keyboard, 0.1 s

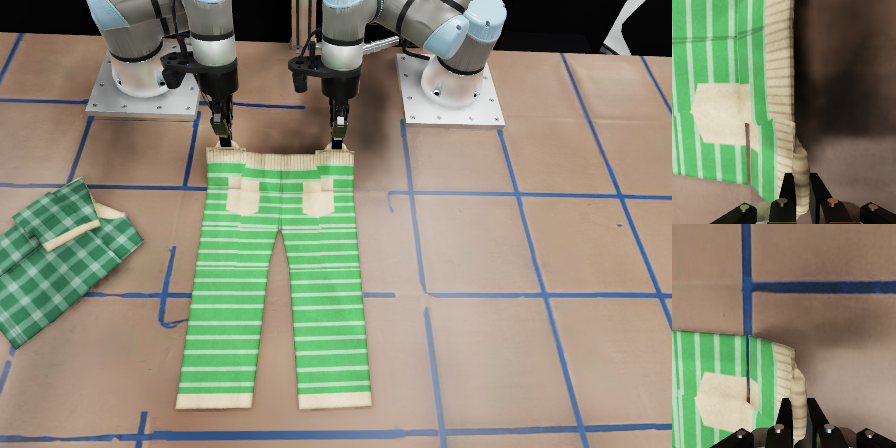R -180 739 619, 2 95 -32, -3 32 95, 12. L 52 738 626, 1 95 -32, -3 32 95, 12. Camera 810, 6 86 50, 100 -7 0

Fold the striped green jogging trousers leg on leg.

R> f1 x11 L> f1 x11
